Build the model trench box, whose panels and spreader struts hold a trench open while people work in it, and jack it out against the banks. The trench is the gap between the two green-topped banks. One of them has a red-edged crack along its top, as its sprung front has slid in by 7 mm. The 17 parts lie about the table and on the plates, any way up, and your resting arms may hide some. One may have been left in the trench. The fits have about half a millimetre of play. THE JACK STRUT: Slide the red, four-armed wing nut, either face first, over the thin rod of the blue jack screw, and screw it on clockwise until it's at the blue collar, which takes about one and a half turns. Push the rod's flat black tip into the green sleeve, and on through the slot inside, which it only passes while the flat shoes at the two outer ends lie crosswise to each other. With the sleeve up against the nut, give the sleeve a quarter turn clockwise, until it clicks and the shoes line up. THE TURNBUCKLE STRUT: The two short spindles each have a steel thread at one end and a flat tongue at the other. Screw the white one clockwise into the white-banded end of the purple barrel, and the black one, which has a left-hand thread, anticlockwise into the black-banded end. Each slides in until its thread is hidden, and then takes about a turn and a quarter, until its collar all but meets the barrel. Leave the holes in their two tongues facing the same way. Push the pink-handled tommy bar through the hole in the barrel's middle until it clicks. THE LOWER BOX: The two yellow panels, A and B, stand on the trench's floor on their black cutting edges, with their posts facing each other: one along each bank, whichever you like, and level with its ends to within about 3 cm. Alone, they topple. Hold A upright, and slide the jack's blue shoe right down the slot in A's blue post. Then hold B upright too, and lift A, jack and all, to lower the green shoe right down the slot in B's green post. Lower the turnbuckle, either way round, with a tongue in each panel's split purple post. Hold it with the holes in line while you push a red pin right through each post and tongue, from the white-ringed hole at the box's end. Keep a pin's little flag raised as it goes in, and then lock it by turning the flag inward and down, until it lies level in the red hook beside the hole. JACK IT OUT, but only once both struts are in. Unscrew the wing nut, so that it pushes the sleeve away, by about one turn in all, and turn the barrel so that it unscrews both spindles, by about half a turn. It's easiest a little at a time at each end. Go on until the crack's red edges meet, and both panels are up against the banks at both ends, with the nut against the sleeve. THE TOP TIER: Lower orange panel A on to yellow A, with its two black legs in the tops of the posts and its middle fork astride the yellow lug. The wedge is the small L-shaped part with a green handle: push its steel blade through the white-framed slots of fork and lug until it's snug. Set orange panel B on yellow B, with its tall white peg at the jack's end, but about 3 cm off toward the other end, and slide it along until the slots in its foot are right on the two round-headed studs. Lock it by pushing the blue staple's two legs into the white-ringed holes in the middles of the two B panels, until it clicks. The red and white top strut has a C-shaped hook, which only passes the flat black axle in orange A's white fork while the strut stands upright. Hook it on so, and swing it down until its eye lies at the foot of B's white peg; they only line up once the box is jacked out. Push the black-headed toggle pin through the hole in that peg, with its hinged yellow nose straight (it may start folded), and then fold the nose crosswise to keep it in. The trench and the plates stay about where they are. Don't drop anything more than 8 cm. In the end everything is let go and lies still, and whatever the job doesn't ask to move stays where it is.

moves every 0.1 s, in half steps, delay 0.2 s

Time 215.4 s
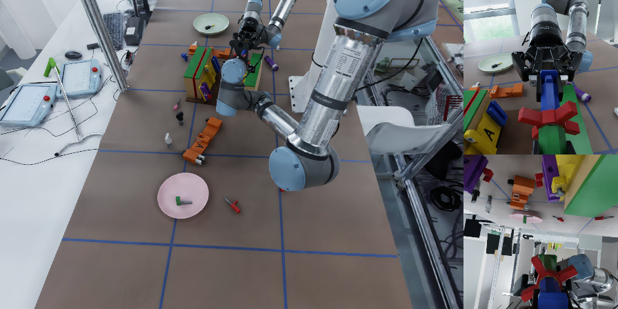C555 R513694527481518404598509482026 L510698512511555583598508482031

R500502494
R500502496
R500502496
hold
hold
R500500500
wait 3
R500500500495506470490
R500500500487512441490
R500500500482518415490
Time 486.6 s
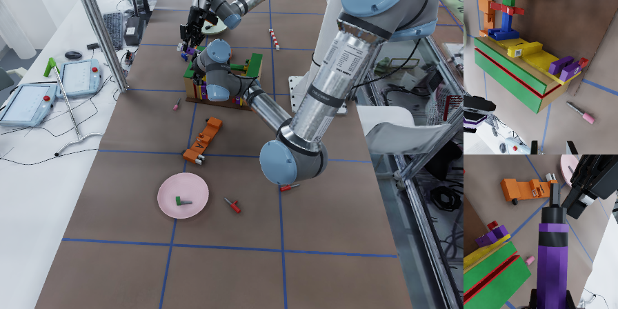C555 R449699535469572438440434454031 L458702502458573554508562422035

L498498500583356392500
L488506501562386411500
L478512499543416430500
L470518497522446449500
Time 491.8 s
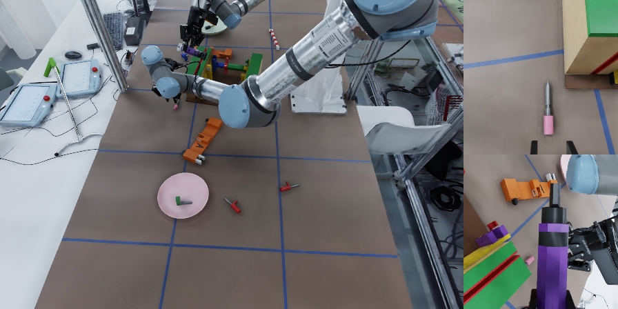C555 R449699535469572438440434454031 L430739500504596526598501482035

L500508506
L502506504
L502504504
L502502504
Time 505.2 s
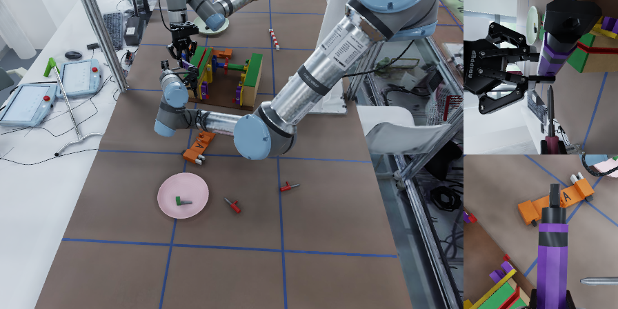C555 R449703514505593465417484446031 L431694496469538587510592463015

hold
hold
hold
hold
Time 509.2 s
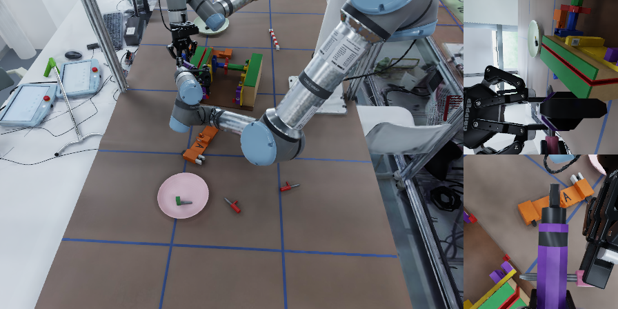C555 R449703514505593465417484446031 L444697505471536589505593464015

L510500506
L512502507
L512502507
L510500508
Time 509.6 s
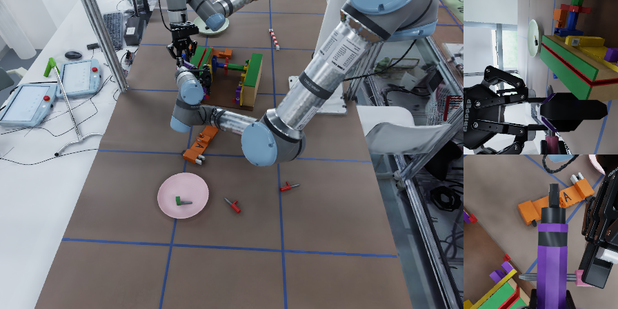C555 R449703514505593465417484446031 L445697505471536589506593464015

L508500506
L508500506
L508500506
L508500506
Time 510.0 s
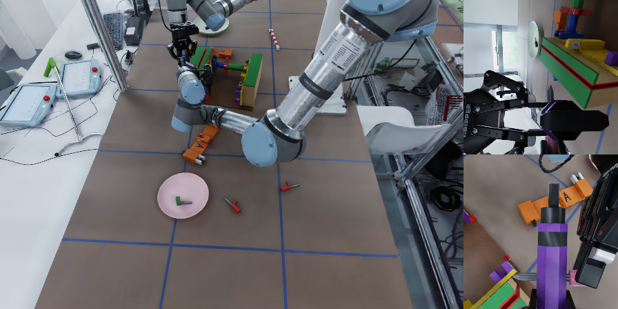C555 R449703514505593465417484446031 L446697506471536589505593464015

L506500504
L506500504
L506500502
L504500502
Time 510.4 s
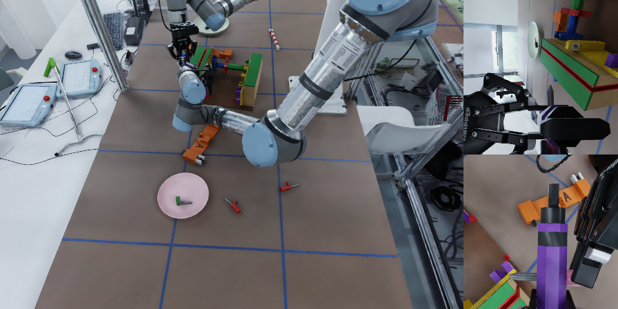C555 R449703514505593465417484446031 L446697507471536589505593464015

L504500502
L504500502
L504500502
L504500502
L504500502
L504500502500500500520
L504500502500500500520
L504500502500500500520
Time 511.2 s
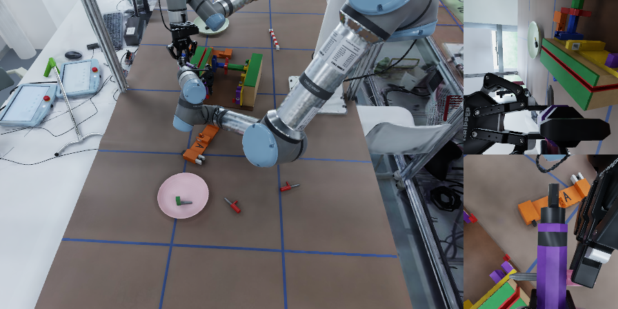C555 R449703514505593465417484446031 L446697507471536589505593464015

L504500502500500500520
L504500502500500500519
hold
hold
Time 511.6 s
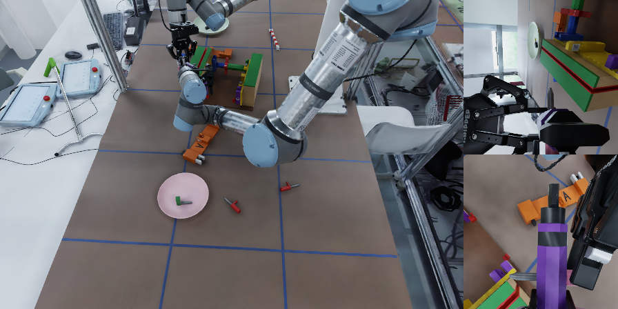C555 R449703514505593465417484446031 L447697507471536589505593464033

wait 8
L504496490
L507490480
L509488472
L510484463
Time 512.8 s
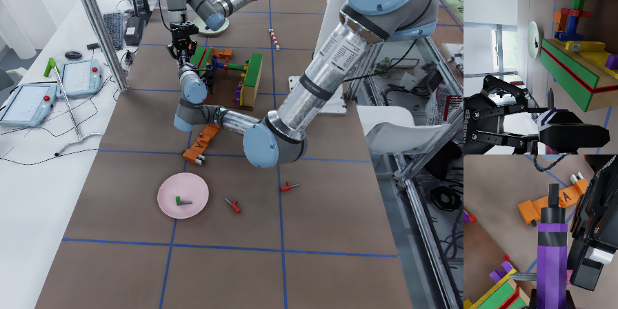C555 R449703514505593465417484446031 L447697507471536589505593464035

L510482459
L510480455
L512480455
L512480453
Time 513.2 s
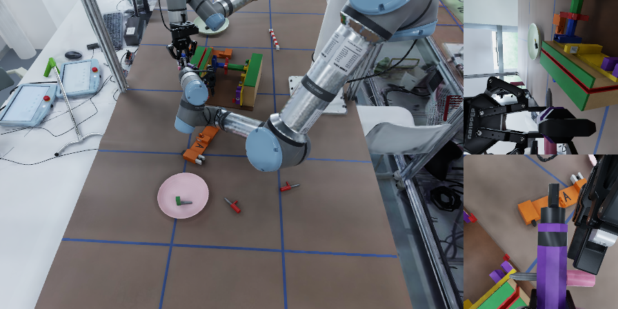C555 R449703514505593465417484446031 L449696504471536589505593464035

L512480453
L510482459
R502496500504498508490 L510486461494500508500
R504492500511496516490 L512492465489500517500
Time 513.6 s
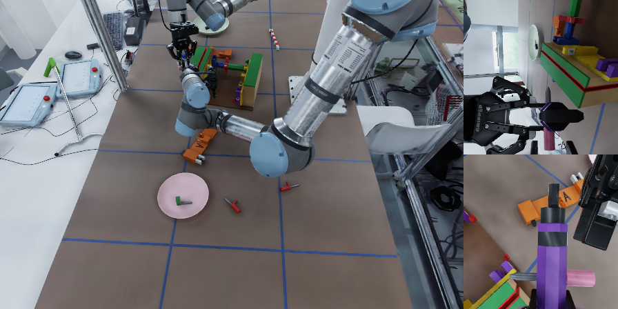C555 R449703514505593465417484446031 L451694498471536589505593464035

R508486500517494523490 L516496463481500525500
R510486504521492529490 L520500461475498531500
R512486505523492529490 L522502463473498531500
R516486507523490529490 L526504463473500531500
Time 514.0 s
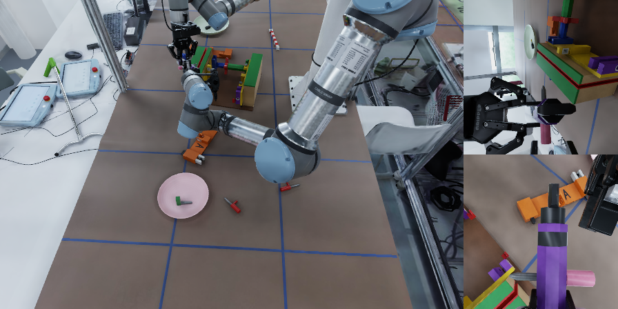C555 R449702514502594467418482445031 L452693494470538588502592461035

R520486507523490529490 L528504463473502531500
R522486507525488527490 L528504461471504531500
R518488507519490521490 L523504469477502525500
R520490507519490519490 L523504469477504525500
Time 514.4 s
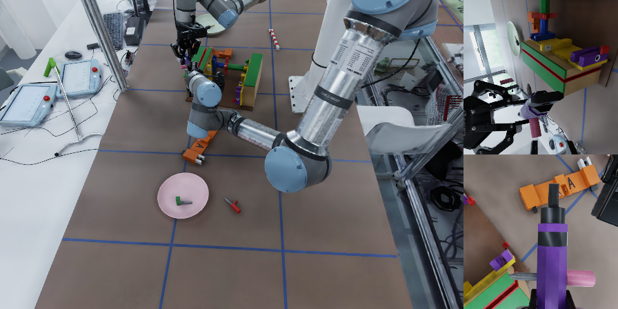C555 R451700514490597477424478439031 L455693489464543583488586450035

R524490507519488519490 L525504469479504523500
R528492507521486519490 L526504467477504525500
R528492507521486517490 L525504469479504523500
R532496507521484515490 L526504467479506523500
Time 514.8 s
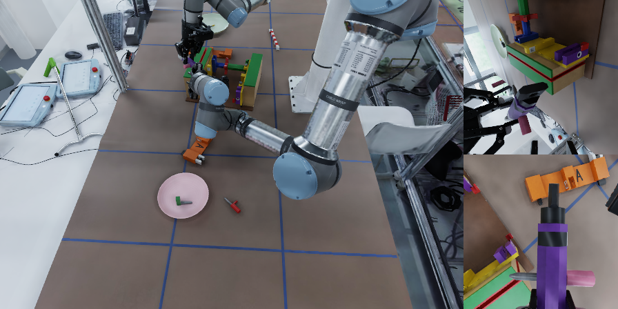C555 R453698514482597484429476434031 L458694485460547579479579442035

R534498506521482513490 L526504465477506521500
R538500506521480511490 L528504465477508521500
R540502506521480511490 L528504465477508521500
R542506508518480507490 L528504465477508521500
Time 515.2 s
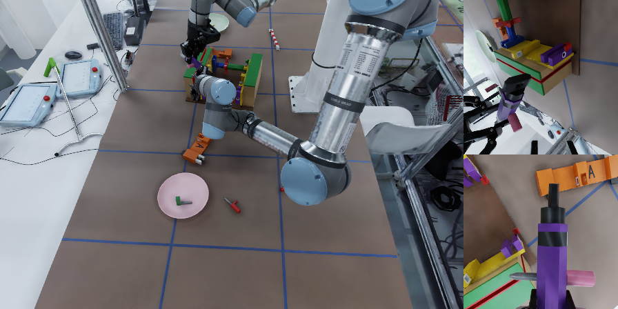C555 R457697514476597491435477428031 L461694481457550575470571436035

R542512508516480505490 L528506465479508521500
R544516508516478503490 L528506465479508519500
R544520506516478501490 L528506467479508519500
R540518506514480501490 L525504471481508517500
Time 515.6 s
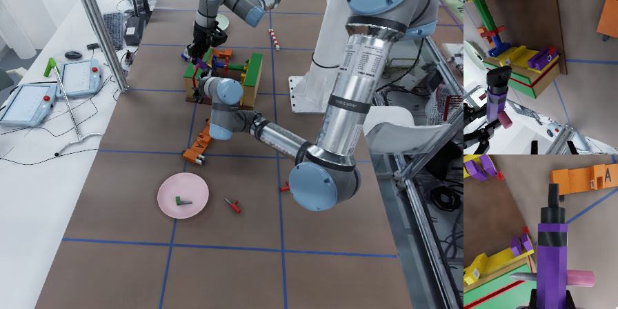C555 R462698515473596496442481421031 L465695477455553572462561431035

R538524506512480497490 L525504471483508515500
R536528506510482496490 L525504471483508515500
R534532506510482494490 L525504471483508515500
R534536506510480494490 L525504471483508515500
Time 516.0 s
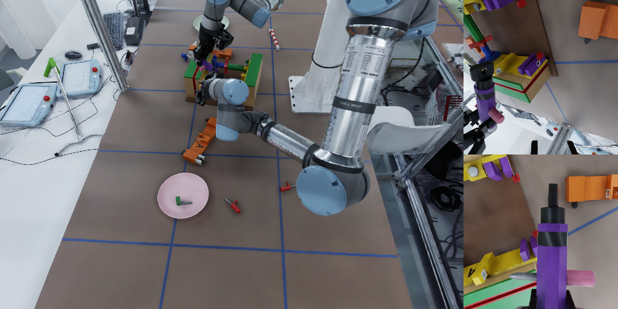C555 R467700515473596500449485415031 L468695473453555569455553428035

R534536504510480492490 L527504471483508515500
R530532505508482494490 L523504475485508513500
R528536505506484492490 L523504475485508513500
R526538505504484490490 L523504473484508511500
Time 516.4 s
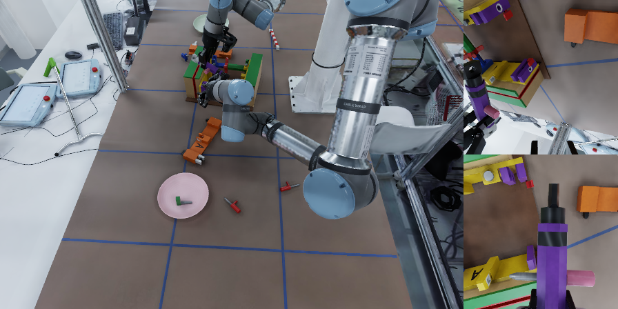C555 R471703515475597501456490411031 L471696469452557567450544426035

R524542505503486488490 L523504473485508513500
R524546505503484486490 L525504471485510513500
R524548505503484486490 L525504471485510513500
R522546505503484486490 L525504473485510513500
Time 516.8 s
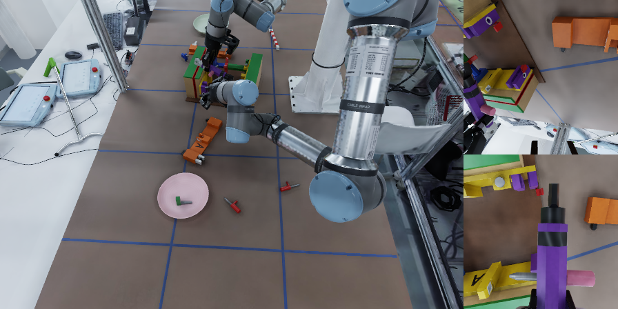C555 R474707515478598501461493408031 L473697467452559565446538425035

R520548505501486486490 L525506473484510511500
R518548505501486486490 L525506471484510511500
R516550505499486484490 L525506471484510511500
R516552505499486484490 L527506469482510511500
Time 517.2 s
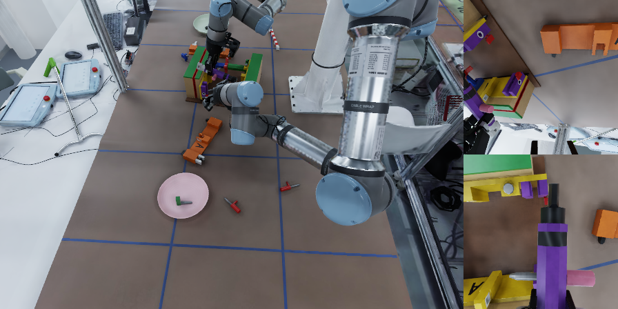C555 R477713515485599501468496405031 L476697463451561563440529425035

R514552505499486482490 L527506469483510513500
R512548505499488484490 L525506471484510511500
R508544506499490484490 L527506471484510511500
R506542506497492486490 L529506469482512511500
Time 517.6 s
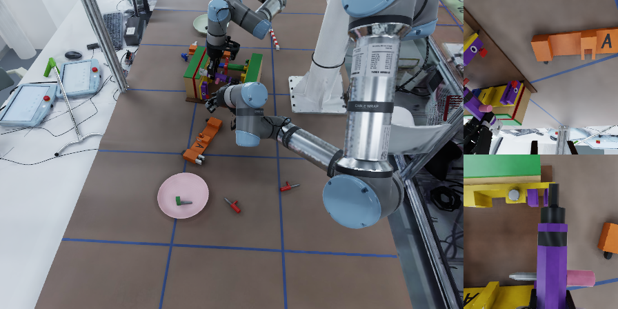C555 R480718515491600500473498404031 L480698459451563560436521426035

R504540506497492486490 L530506467483512513500
R504538506497492486490 L532506464481514513500
R504536508497492486490 L530506465481514513500
R502528508500494490490 L532508464480514511500
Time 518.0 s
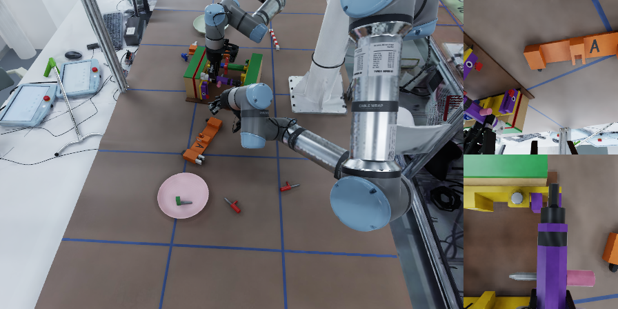C555 R481723515498600499477498403031 L483699455451565558432513428035

R500520506500496494490 L532508464480514511500
R498512506 L532508464480514511500
R496506506 L532508464482516511500
R496504504 L532508464482516511500
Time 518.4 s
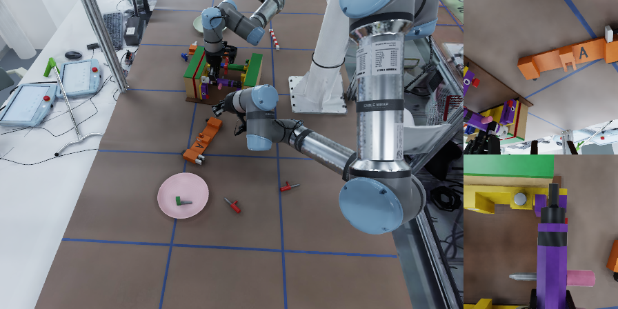C555 R482727515502600498480499402031 L486700452451566556428505431035

R496502504 L532510464482516511500
R496502504 L532508464482516511500
R498500504 L532508464482516511500
L534508464480516511500
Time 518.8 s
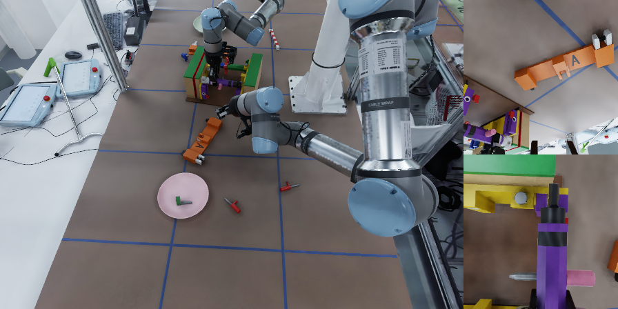C555 R481727515503600498480499402031 L491701447452569554423495437035

L534508464480516511500
L534510464480516509500
L532510464482518509500
L532510464482518509500
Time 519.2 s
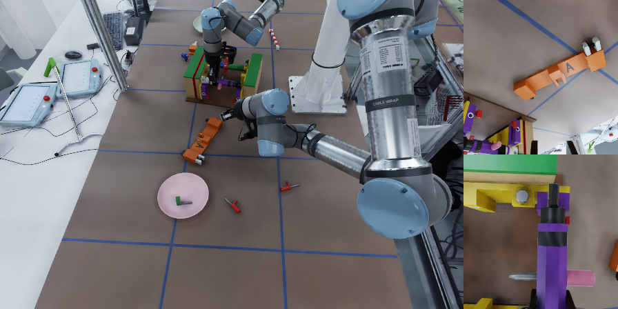C555 R481727516503600498480499402031 L494702443452570552420488442035

L532510464482518509500
L534510464482518509500
L534510464482518509500
L534510464482518507500
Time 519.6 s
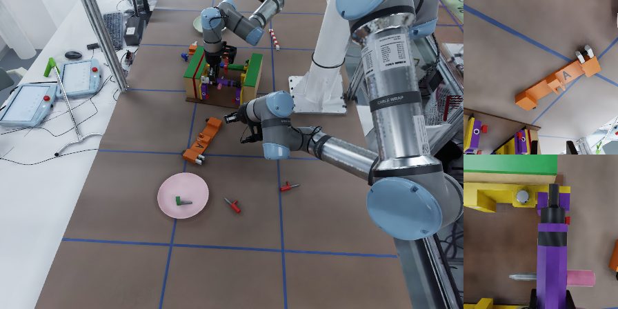C555 R481727516503600498480499402031 L499704438453573550416480450035

L534512464482518507500
L532512464482518507500
L532512466482518507500
L532512466482520507500
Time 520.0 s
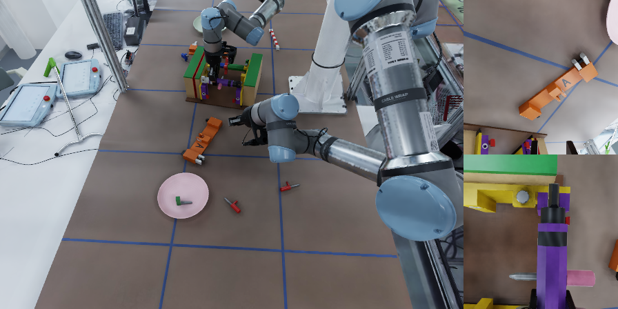C555 R481727516503600498480499402031 L503705434455575548413474458035

L532512466482520507500
L532512466482520507500
L534512466482520505500
L532512466484520505500
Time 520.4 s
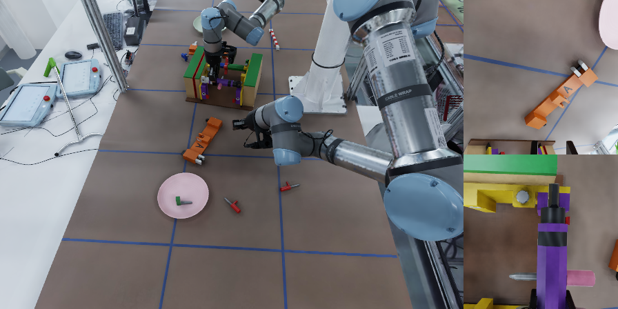C555 R481727516503600498480499402031 L507707430456578545411469467035

L532512466484520505500
L532512466484520505500
L534512466484522505500
L534514466482522505500
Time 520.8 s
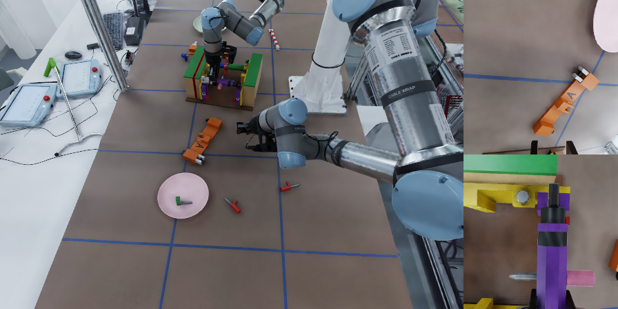C555 R481727516503600498480499402031 L511709426458580543409465477035

L533512468484520503500
L533514468484520503500
L533514468484522503500
L533516468484522503500
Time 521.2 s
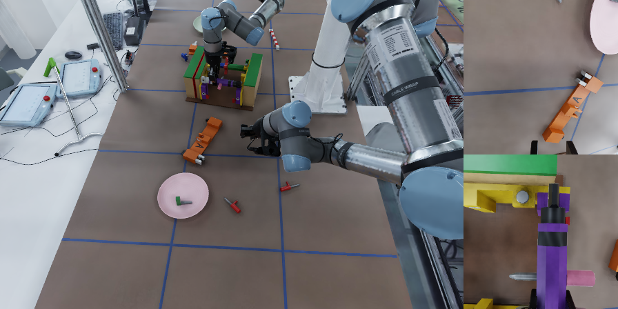C555 R481727516503600498480499402031 L514710422460582542408462487035

L532516466484524503500
L531514471486522501500
L531516471486522501500
L531516469484522501500
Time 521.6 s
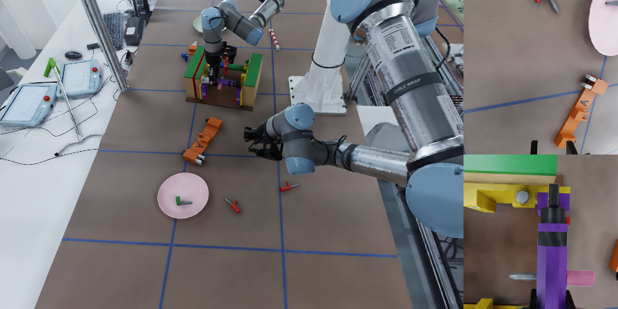C555 R481727516503600498480499402031 L518712418463584539408461497035

L533518468484524501500
L532520466484524501500
L529518471486520501500
L529518471486522499500
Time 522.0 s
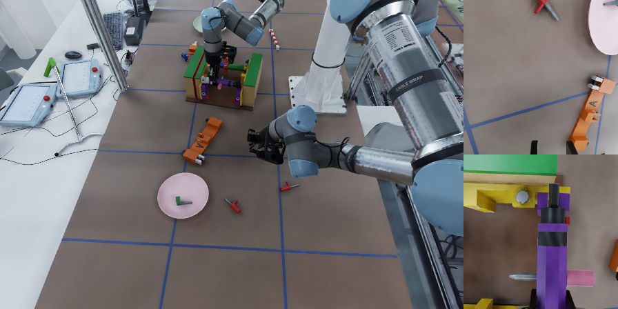C555 R481727516503600498480499402031 L522714415466586538409460508035

L529520469486522499500
L531520469484524497500
L532522466484526497500
L527518471486522499500
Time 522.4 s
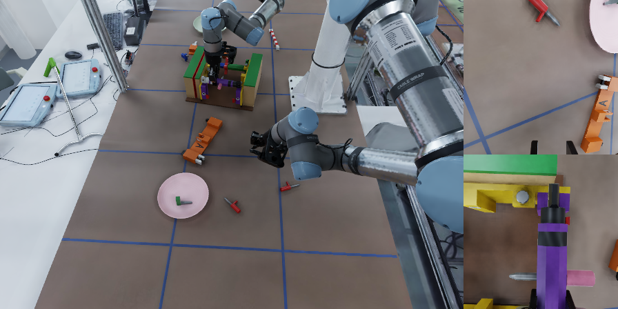C555 R481727516503600498480499402031 L526716411470589535410461521035

L527520471486522497500
L527522471486524497500
L529524469486526497500
L531524469486526495500
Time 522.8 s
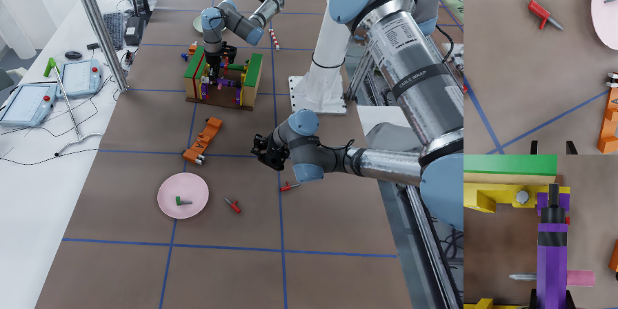C555 R481727516503600498480499402031 L529718408474591533413464532035

L530526467486528495500
L530526467486528493500
L530526467486530493500
L529526469486528493500
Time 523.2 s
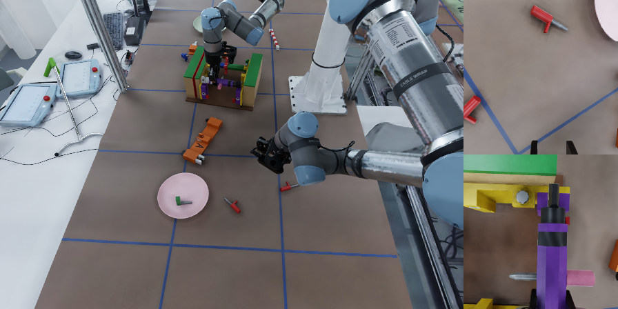C555 R481727516503600498480499402031 L533721405479593530416467544035

L529526469486530493500
L529528469486530493500
L529528469488532491500
L527526473488528491500
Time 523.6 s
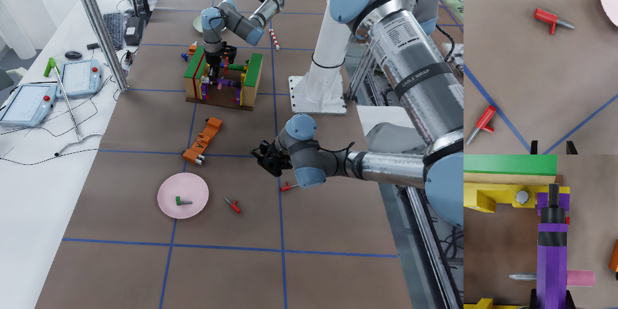C555 R481727516503600498480499402031 L536724401486595527421473555035

L525526473490530490500
L525528475489530488500
L525530475489532488500
L521526479491528488500
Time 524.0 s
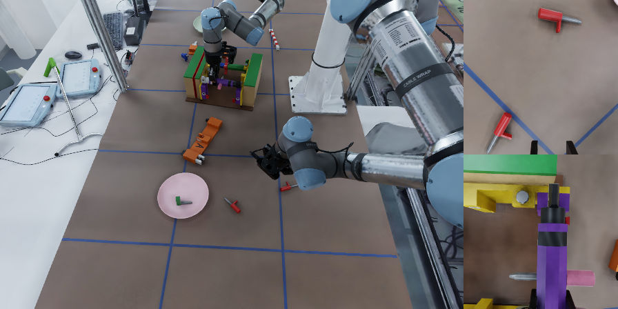C555 R481727516503600498480499402031 L540728397493597523428479566035

L521526479491528488500
L519524481491526488500
L517524481493526488500
L517524483493524488500
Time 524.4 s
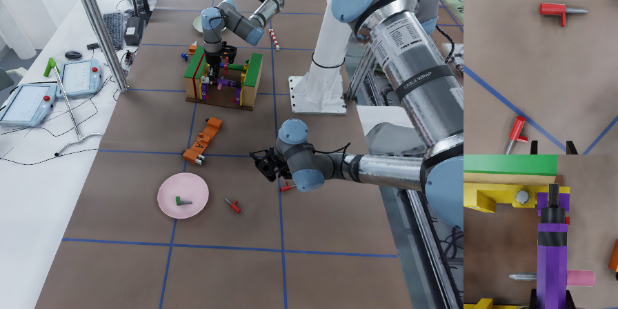C555 R481727516503600498480499402031 L543731395500598519436485576035

L513522485496522490500
L513520487496520490500
L512518489496518490500
L510518490496516492500
